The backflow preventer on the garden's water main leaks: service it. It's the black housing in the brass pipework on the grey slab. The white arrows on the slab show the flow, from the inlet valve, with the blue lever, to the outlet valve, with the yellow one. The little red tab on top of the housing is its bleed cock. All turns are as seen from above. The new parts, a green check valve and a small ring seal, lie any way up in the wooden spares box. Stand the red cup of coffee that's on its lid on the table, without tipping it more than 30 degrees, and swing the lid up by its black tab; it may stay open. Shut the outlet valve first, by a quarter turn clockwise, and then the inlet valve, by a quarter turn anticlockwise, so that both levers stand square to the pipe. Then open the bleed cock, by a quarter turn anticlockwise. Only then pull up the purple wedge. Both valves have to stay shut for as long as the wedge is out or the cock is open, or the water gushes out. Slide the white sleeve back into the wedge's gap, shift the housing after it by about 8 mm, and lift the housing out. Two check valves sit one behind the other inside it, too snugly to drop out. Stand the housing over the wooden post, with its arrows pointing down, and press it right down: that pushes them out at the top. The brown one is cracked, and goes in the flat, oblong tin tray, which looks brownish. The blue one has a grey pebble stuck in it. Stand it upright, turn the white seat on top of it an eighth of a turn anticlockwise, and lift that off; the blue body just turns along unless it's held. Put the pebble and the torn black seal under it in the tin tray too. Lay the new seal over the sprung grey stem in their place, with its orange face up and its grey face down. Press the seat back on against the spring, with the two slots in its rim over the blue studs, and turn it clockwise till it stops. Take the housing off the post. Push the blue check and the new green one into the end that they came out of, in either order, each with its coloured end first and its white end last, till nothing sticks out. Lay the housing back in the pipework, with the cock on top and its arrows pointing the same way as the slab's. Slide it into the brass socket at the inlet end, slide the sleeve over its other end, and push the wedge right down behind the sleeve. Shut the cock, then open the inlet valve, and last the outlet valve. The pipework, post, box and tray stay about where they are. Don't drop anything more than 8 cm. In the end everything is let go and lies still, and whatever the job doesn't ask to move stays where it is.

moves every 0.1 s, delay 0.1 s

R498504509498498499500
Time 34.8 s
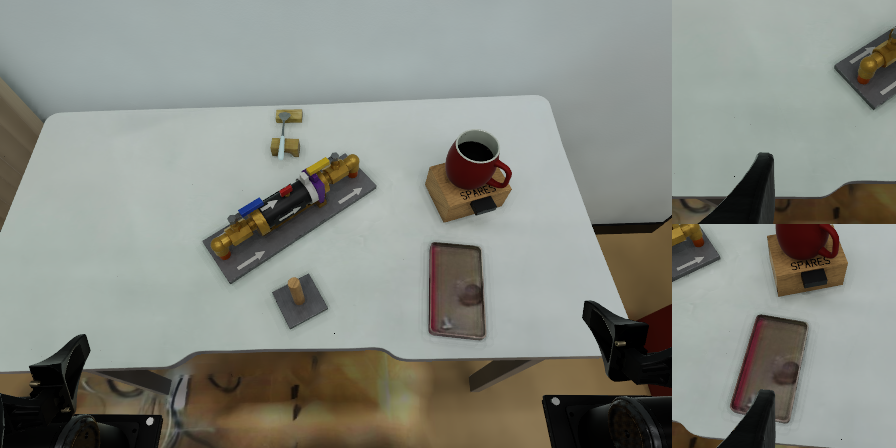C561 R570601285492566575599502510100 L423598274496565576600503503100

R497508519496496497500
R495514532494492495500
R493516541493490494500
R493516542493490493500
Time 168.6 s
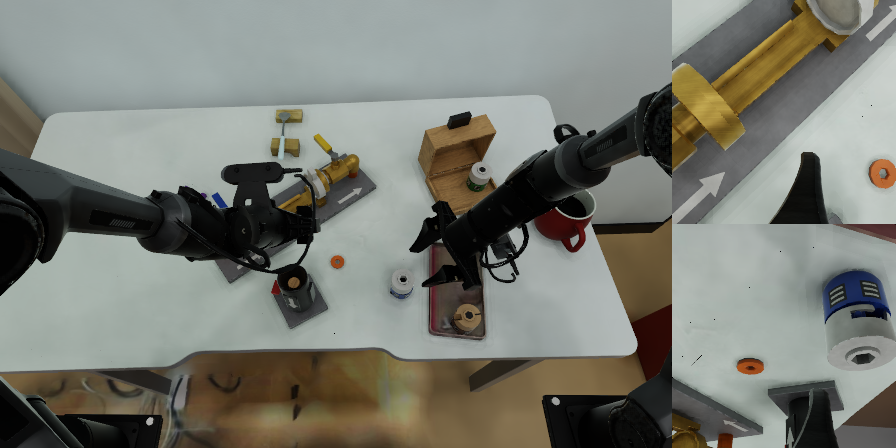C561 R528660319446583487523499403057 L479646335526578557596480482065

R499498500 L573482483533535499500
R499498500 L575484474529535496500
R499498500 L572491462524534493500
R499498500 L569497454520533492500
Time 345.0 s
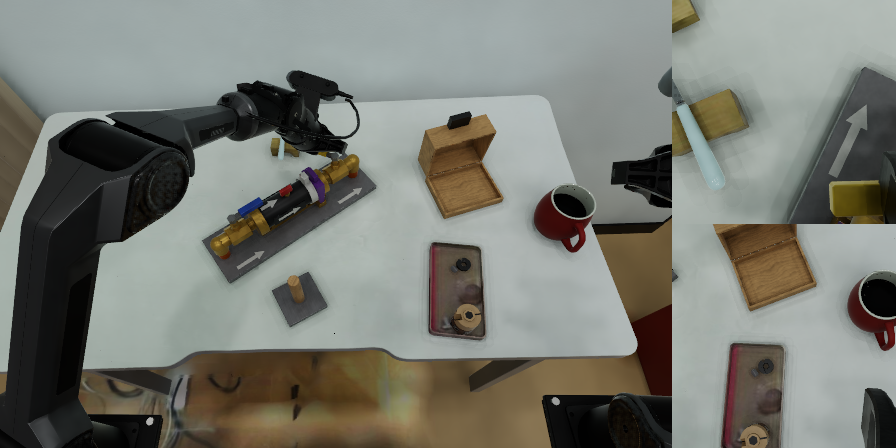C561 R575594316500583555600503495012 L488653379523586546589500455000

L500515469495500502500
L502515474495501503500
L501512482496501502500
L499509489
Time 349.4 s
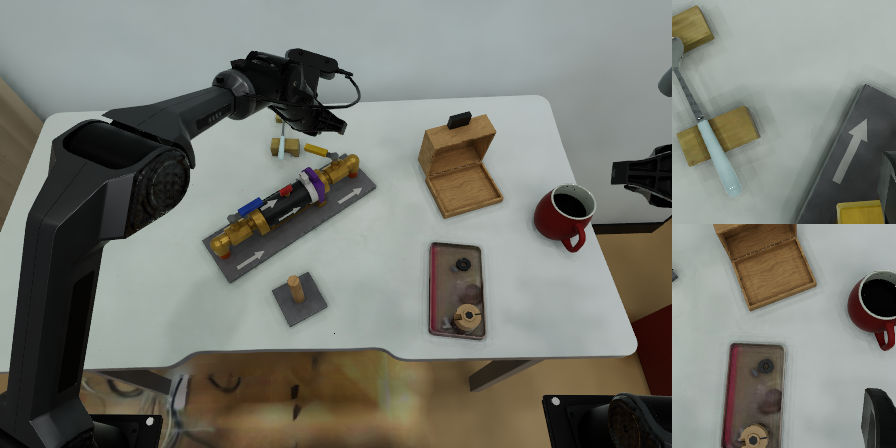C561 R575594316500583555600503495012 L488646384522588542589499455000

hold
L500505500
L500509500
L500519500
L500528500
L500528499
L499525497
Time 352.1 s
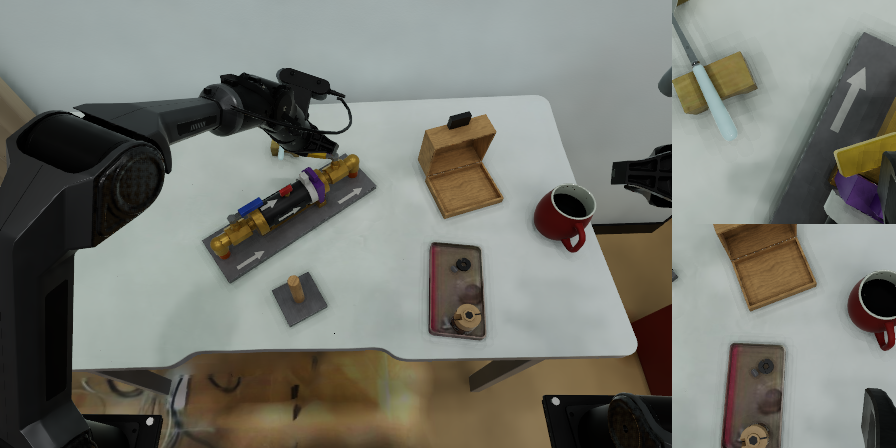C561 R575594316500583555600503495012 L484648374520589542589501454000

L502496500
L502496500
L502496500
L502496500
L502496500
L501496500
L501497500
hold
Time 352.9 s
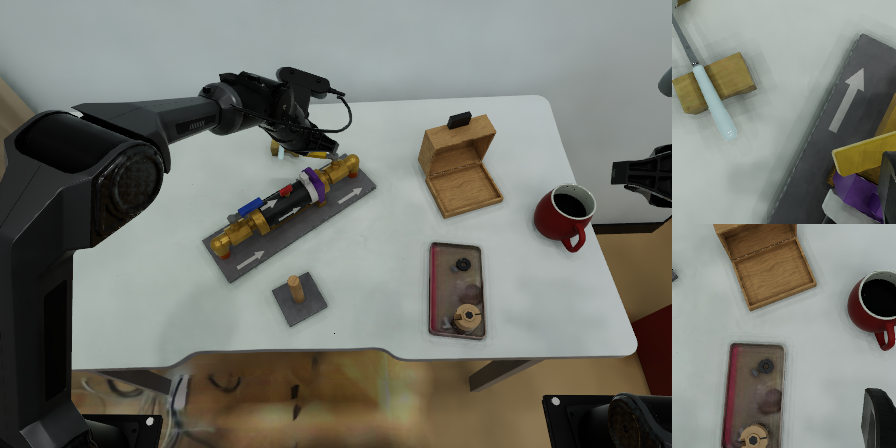C561 R575594316500583555600503495012 L484647374521589542589500455000

hold
hold
L501500500501506502527
L502500500501512505527
L503501501503524511519
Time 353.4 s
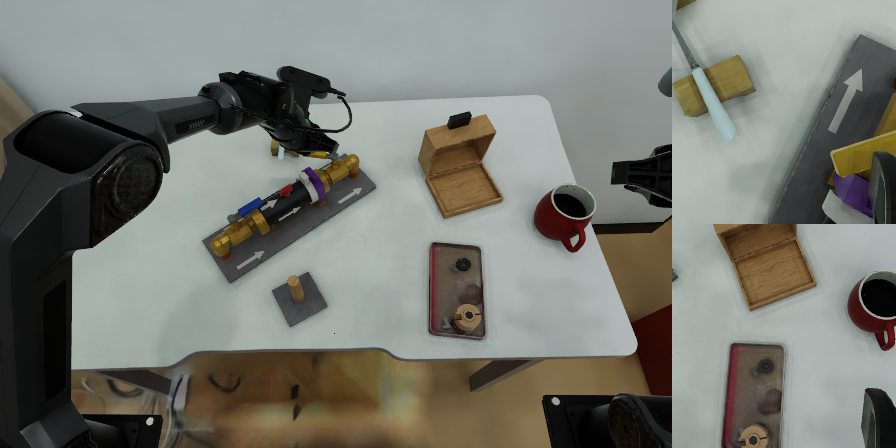C561 R575594316500583555600503495012 L484647374521589541588502452016

L503502501503533516500
L502505501504539519500
L502509500503541521500
L501510499503542521500
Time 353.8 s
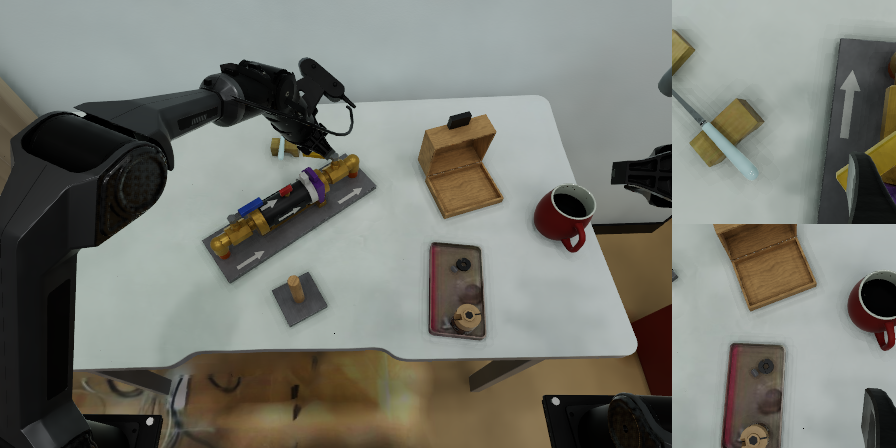C561 R575594316500583555600503495012 L486645375522590538564516425026

L502509499503542522500
L502509499503542522500
L502509499503542522500
L501509499503535519500
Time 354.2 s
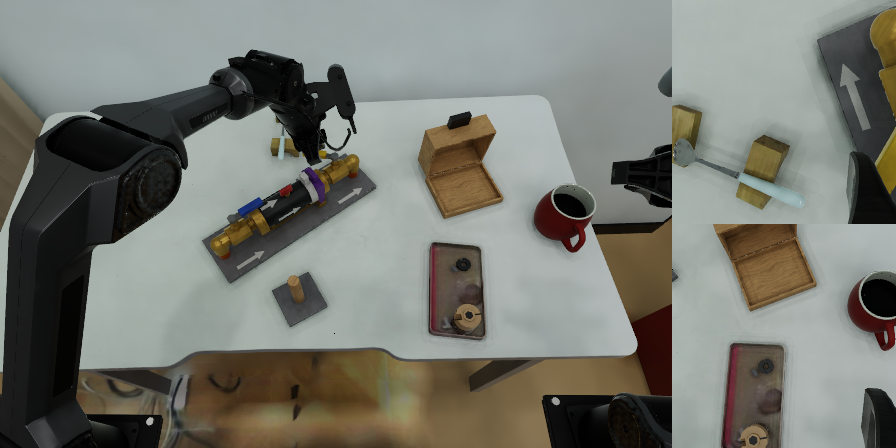C561 R575594316500583555600503495012 L487646376519593532519528406026

L500508498502528515500
L499508498500516509500
L498507498499508506500
L498507498499503503500
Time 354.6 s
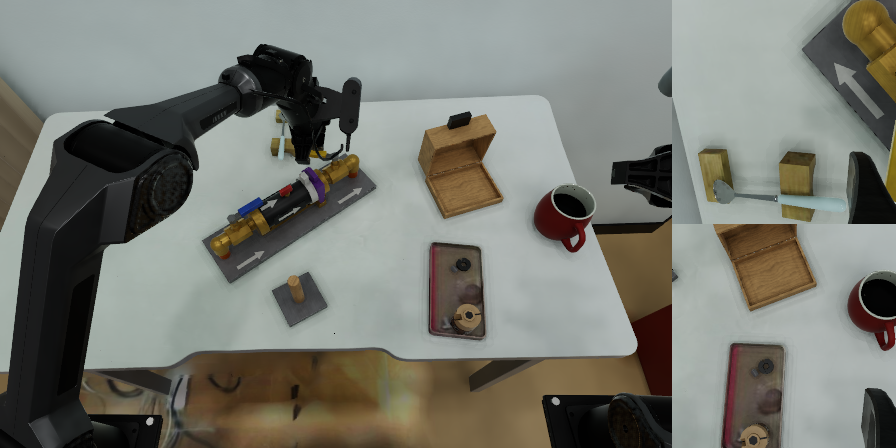C561 R575594316500583555600503495012 L488646376516594529488531406026

L498507498
L498508498
L498508498
L498508498
L498508498
L498507498
L498507499
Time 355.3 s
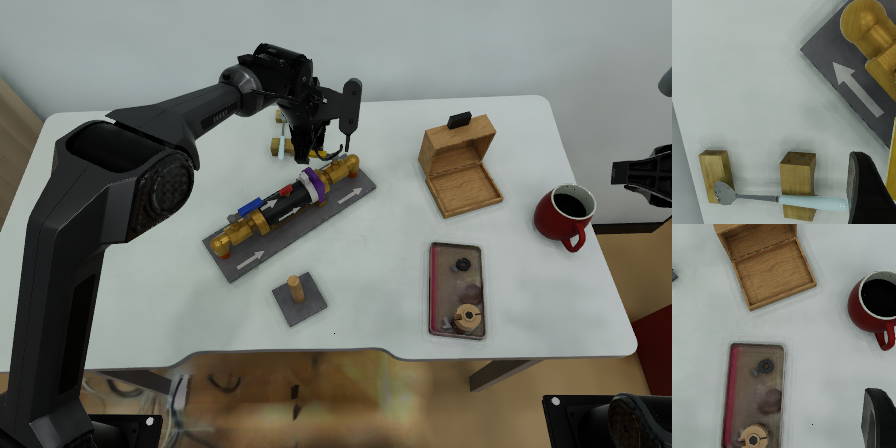C561 R575594316500583555600503495012 L487646376516595529486531406026

L499505499
L499504499
L499503499
L499503499
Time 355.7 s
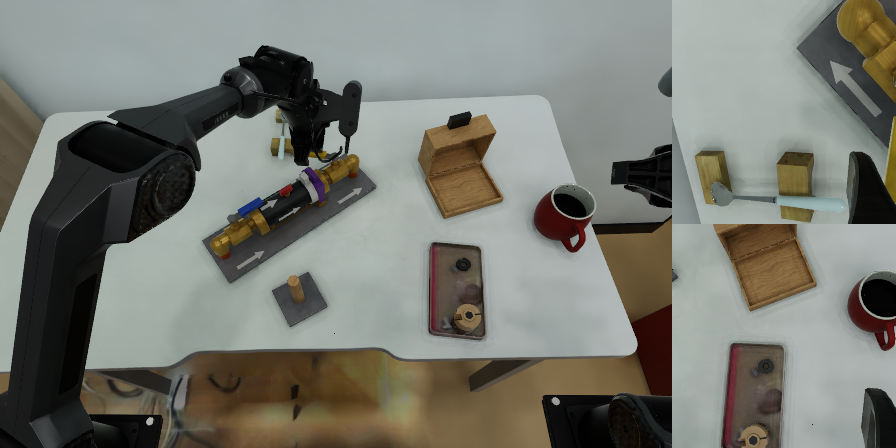C561 R575594316500583555600503495012 L487647376515595528486530406026

L499503499
L499503499
L499503499
L499503499
L499502499
L500502499
L500502499
L500502499
L500502499
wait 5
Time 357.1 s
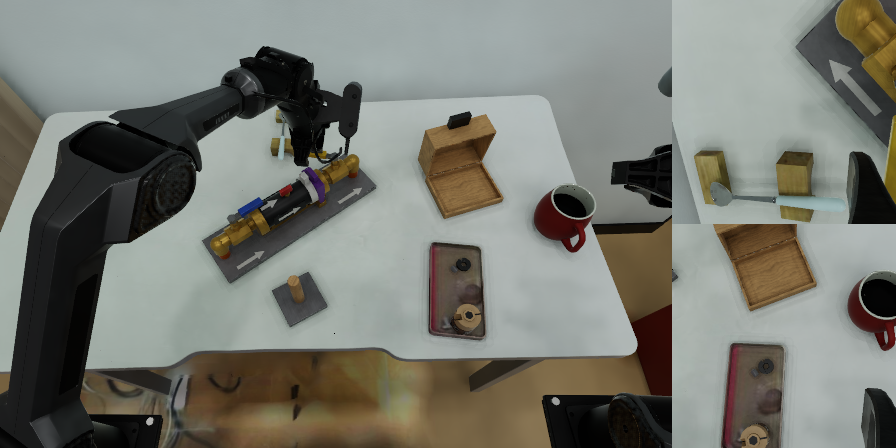C561 R575594316500583555600503495012 L487648376515595528485530406026

L500505500
L500508500
L499516500
L499522500
L499520501
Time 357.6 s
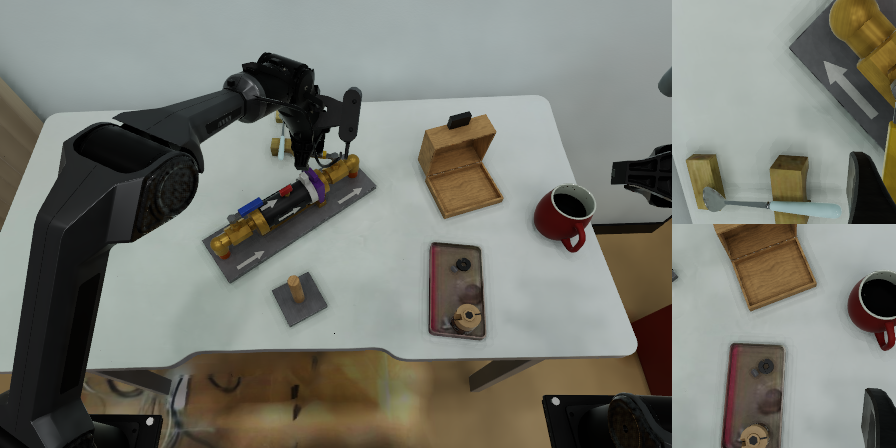C561 R575594316500583555600503495012 L487651375514595527485529406026

L499517502
L500508502
L500502503
L499499502
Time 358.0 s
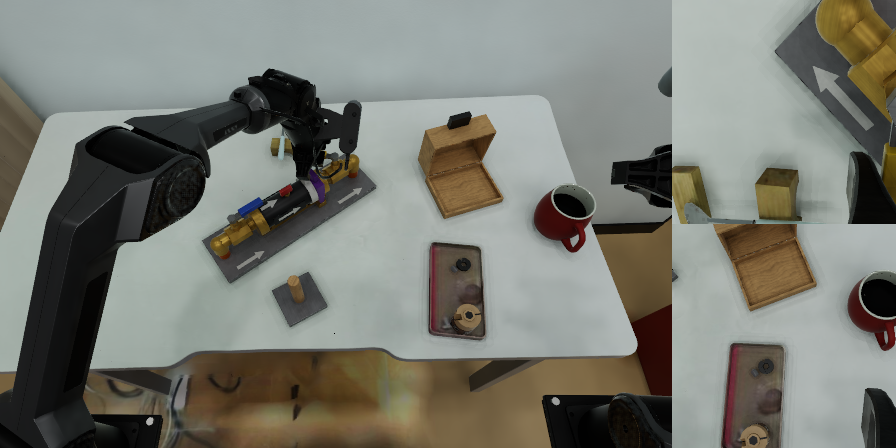C561 R575594316500583555600503495012 L487656375514595527485529405026

L499499502
L499499502
L499498502
L499498502
L499498502
L499498503
L499498503
L499498502
L499498502
L499498503
L499498502
L499498502
L499498502
L499498502
L499498502
L499498502
L499498502
L500498502
L499498502
L499499502
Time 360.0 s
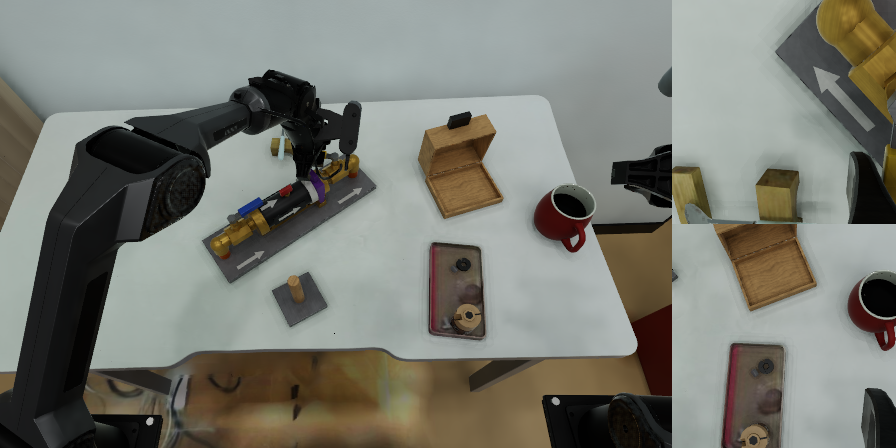C561 R575594316500583555600503495012 L487657375515595527485529406026

L499499502
L499499502
L500498502
L500498501
L500499501500500501473
L500499501500500501473
L500499500500500501486
L500499500500500501486
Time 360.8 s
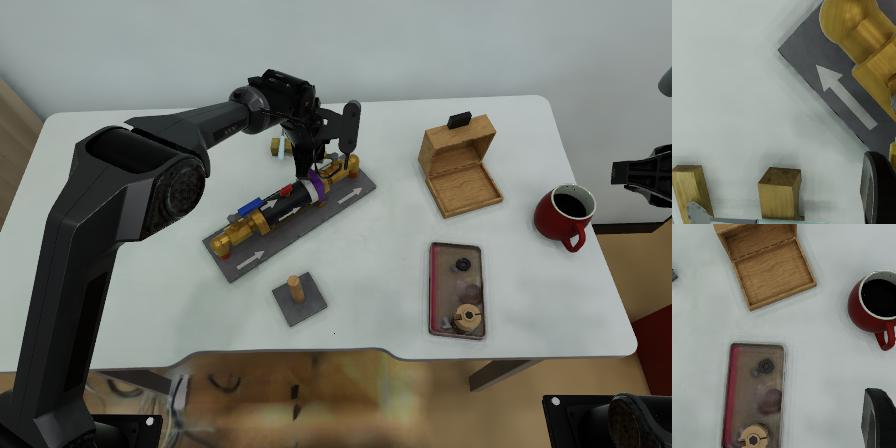C561 R575594316500583555600503495012 L487657375514595528485530406015

L500499499499494499486
L500499497498488496490
L501499494496475492490
L501499491494464488490
L502499489492456484490
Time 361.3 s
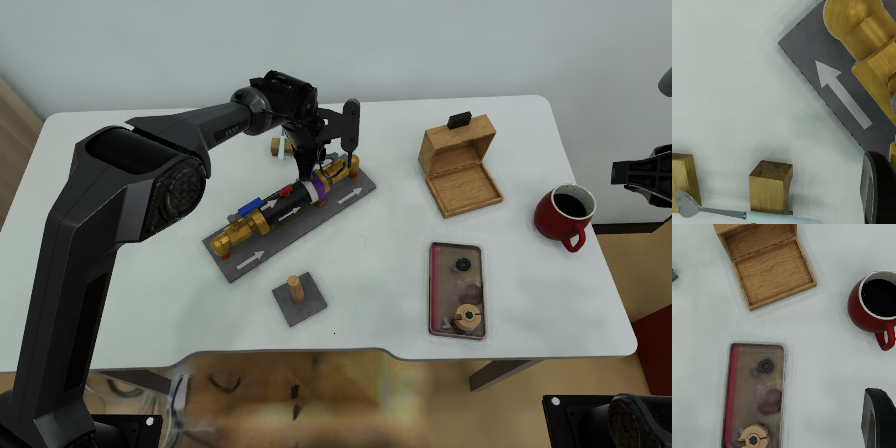C561 R575594316500583555600503495012 L487657374513595528497529404015

L503499488491452483490
L505499489491453483490
L506499489492454483490
L505498493494466487490
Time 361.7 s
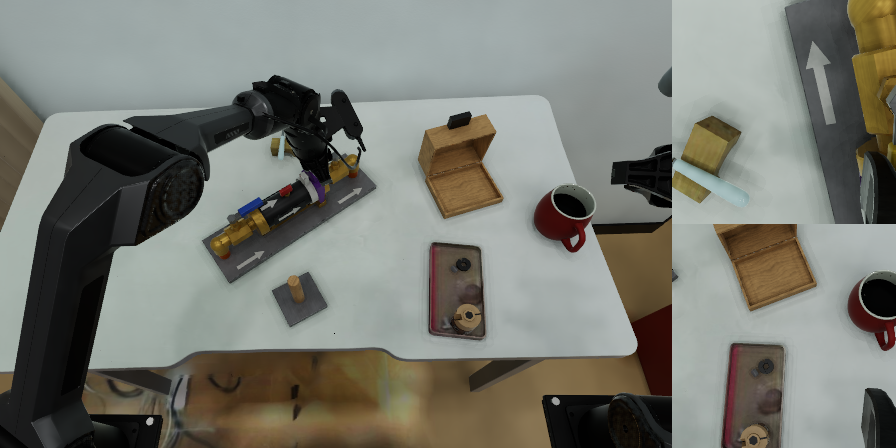C561 R575594316500583555600503495012 L488657371513595528543520412014

L504498496496477490490
L502498498497487494490
L502498499498490495490
L502498498498490495490
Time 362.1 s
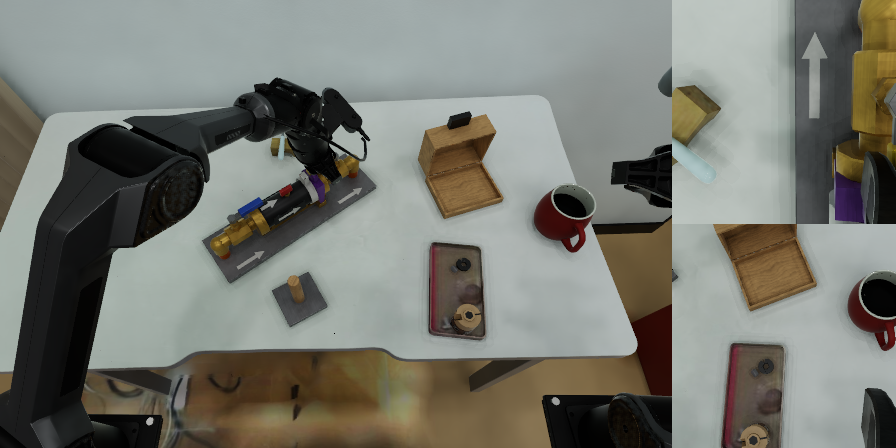C561 R575594316500583555600503495012 L488657370513595528558515420014

L502498499498490495490
L502498499498490495490
L502498499498490495490
L502498498498490495490
L502498499498490495490
L501498499498490495490
L501498499498491495490
L501498499498491496490
L502498498498491496490
L502498498498491496490
L501498499498491496490
L501498499498491496490
L502498499498491496490
L502498499498491496490
L501498498498491496490
L501498499498491495490
L501498499498491496490
L502498499498491496490
L502498499498491496490
L501498499498491496490
L501498499498491496490
L501498499498491496490
L501498498498491496490
L501498499498491496490
L501498499498491496490
L501498499498491496490
L501499499498493497526
L501499499499495498526
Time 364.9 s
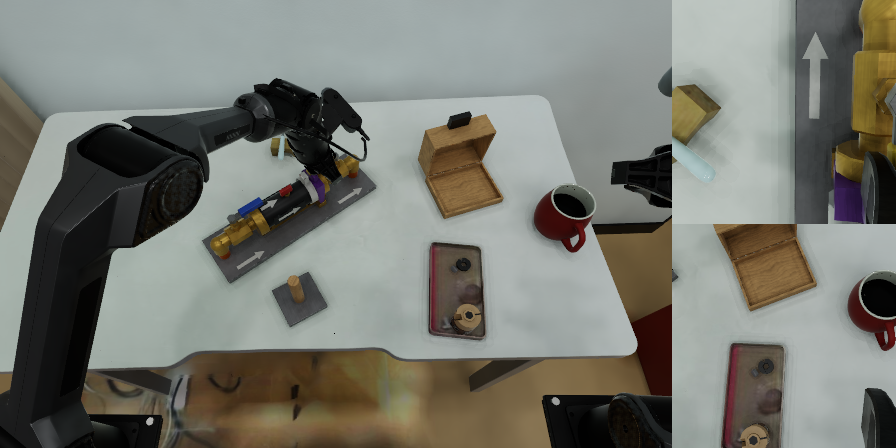C561 R575594316500583555600503495012 L488657370513595528560515421016

L500495499499498499521
L500492500501503501500
L498478498501506502500
L496466496501507503500
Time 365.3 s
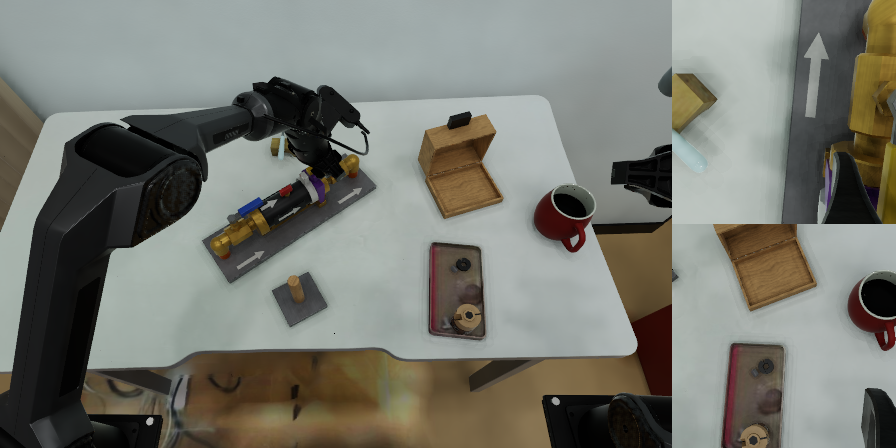C561 R575594316500583555600503495012 L489655370514595528566512426039

L486459486501503502500
L477458478502499501500
L463462467503492500500
L454465462504486498500
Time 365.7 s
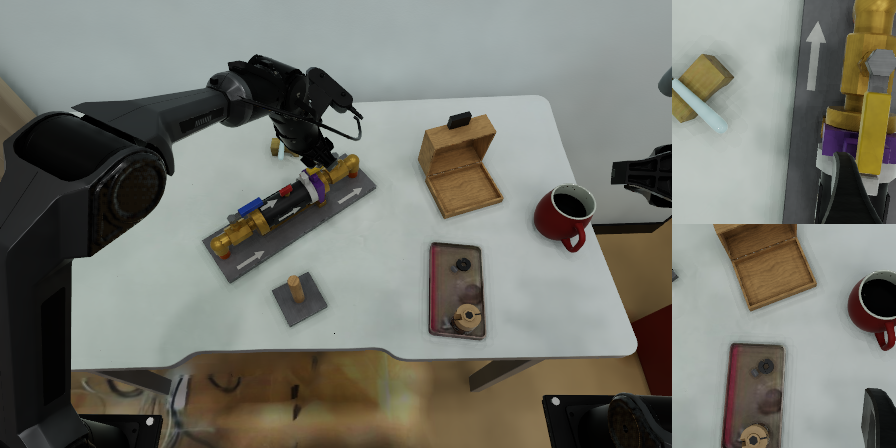C561 R575594316500583555600503495012 L484642365514595529568512427039

L448465459505483497500
L447464459506483497500
L447462459506483497500
L448462459506483497500
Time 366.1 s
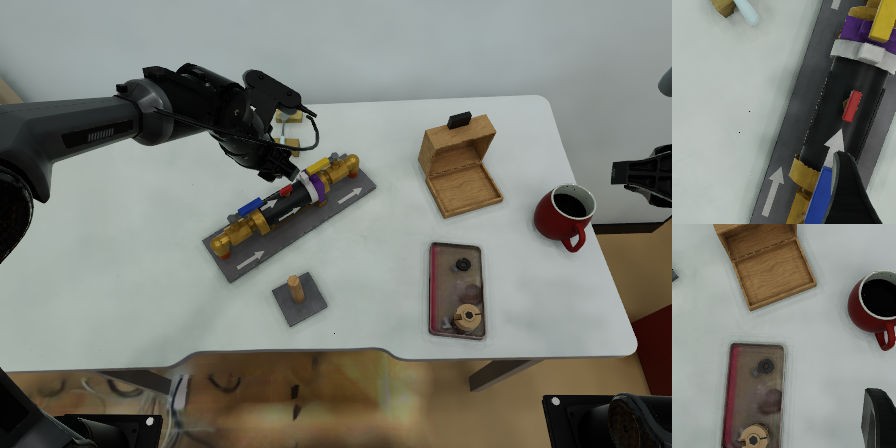C561 R575594316500583555600503495012 L468630350511593536583511445039

L447463459506483497500
L447463459506482497500
L446463458506482498500
L446464456505482498500
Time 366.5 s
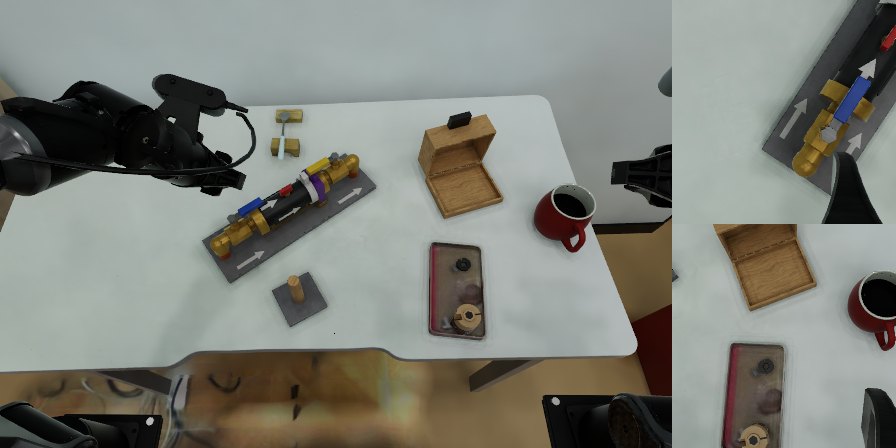C561 R575594316500583555600503495012 L452616336508589545594508468039

L445465454504482499500
L445465454503483499500
L445465453502483499500
L446466453502483498500
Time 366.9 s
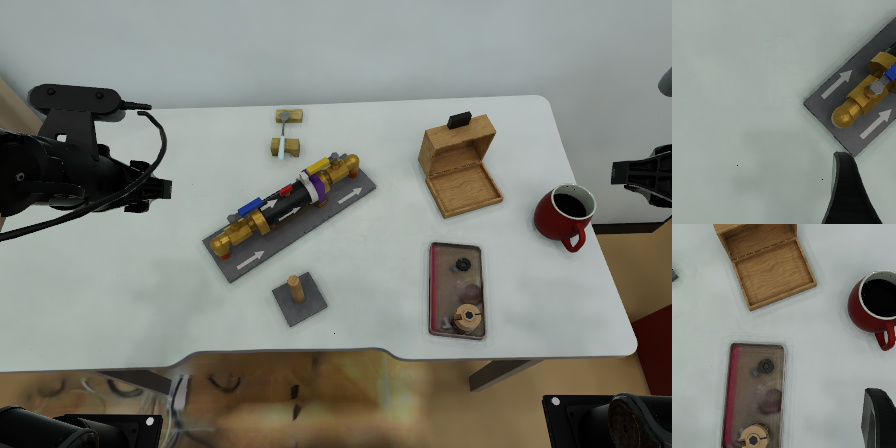C561 R575594316500583555600503495012 L434602322500585552600504493039

L458474460501487499500
L469481468500492500500
L484491482
L493496491498502502500
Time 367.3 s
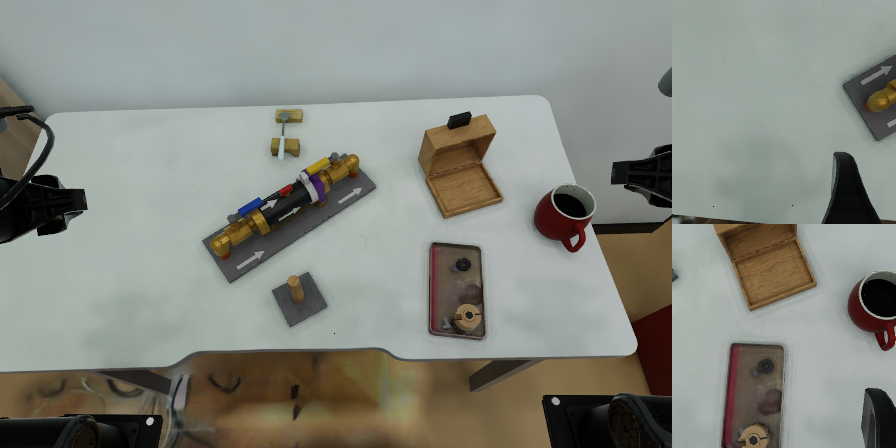C561 R575594316500583555600503495012 L420593310494584554599499513039

L499498498498504502500
L500498500499504503500
L499497500500504503500
L499497501500504503500
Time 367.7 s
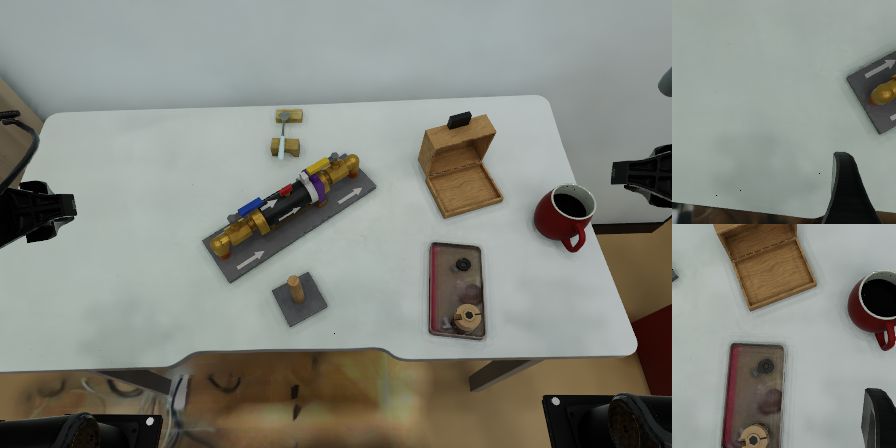C561 R575594316500583555600503495012 L419593309494584553599499514039

L499497501500504503500
L500498501499504503500
L500497501499504503500
L499497501499504503500
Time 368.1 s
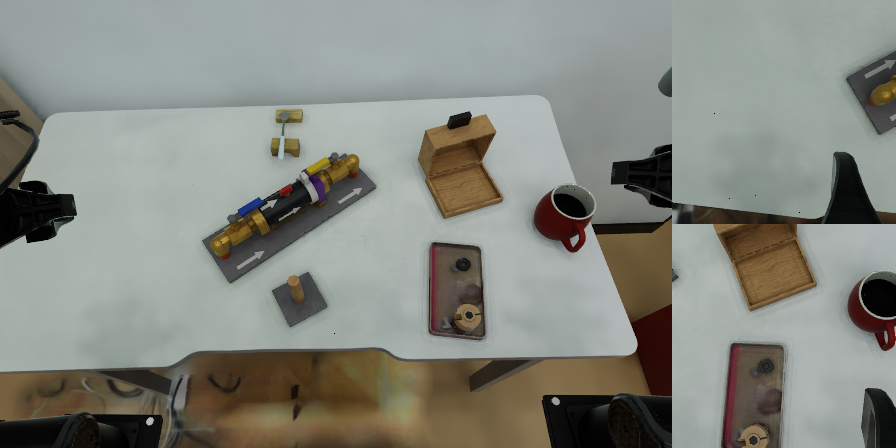C561 R575594316500583555600503495012 L419593309494584553599499514039

L499498501499504503500
L499497501500504503500
L499497501500504503500
L499497501500504503500
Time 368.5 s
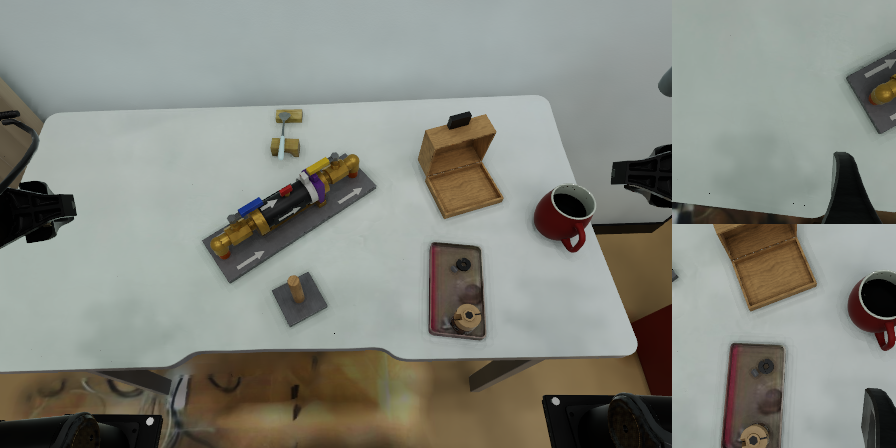C561 R575594316500583555600503495012 L419593308494584553599499514039

L500498501500504503500
L500498501500504503500
L499497501500504503500
L499498501499504503500
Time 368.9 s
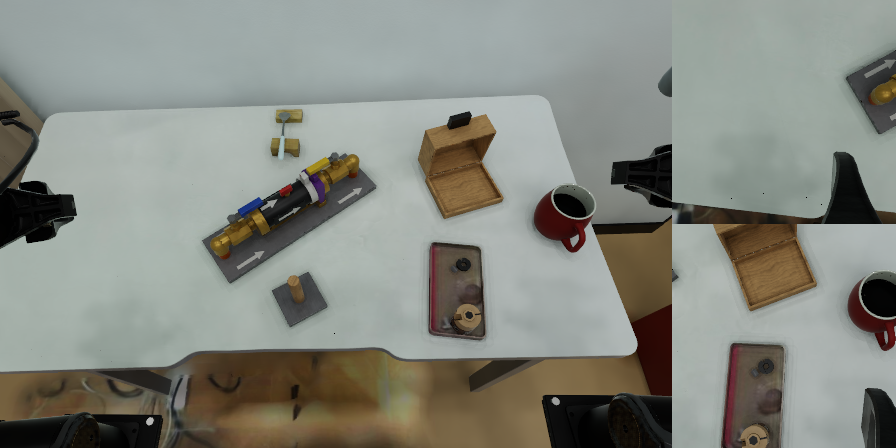C561 R575594316500583555600503495012 L419593308494584553599499514039

L499498501499504503500
L499498501500504503500
L499498501500504503500
L500498501499504503500
L500498501499504503500
L499498501500504503500
L499498501500504503500
L499498501499504503500
L499498501499504503500
L499498501500504503500
L499498501500504503500
L500498501499504503500
L500498501499504503500
L499498501500503503500
L499498501500504503500
L499498501499504503500
L499498501499504503500
L499498501500504503500
L499498501500504503500
done
